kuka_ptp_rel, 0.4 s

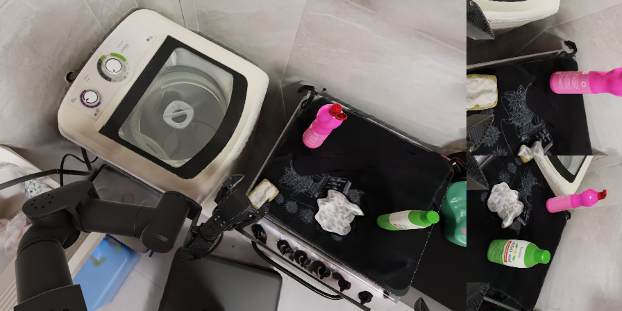R joints 32 -24 -80 -153 -19 73 79, 268 -445 246, 77 29 -57, 36 -93 1, 108. L joints -45 47 -72 -139 85 30 65, 392 -5 102, 73 -38 -57, -48 -88 -2, 94. Camera 246 20 899, 27 8 -96, 28 -96 0

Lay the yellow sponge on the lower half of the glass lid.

L: PTP_REL {A1 -0.21, A2 -0.41, A3 -1.23, A4 -1.77, A5 1.78, A6 -0.65, A7 2.58}
